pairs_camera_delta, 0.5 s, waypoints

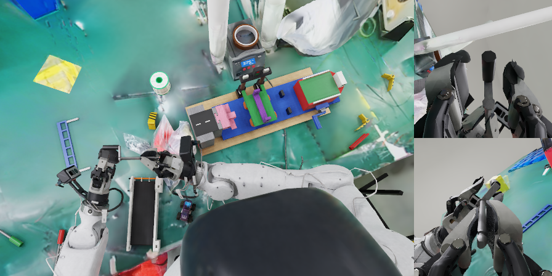R -181 55 818, -90 -32 -29, 1 -69 72, 7. L -283 43 821, 24 -97 -9, -1 9 -100, 32. Camera 1044, 0 -22 -98

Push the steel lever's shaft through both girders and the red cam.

R: position x=+0 y=+0 z=+0 rotation rx=+0.0 ry=+0.1 rz=+0.0 grip=-7 | L: position x=+2 y=-11 z=-4 rotation rx=+0.2 ry=+0.0 rz=-0.2 grip=+1
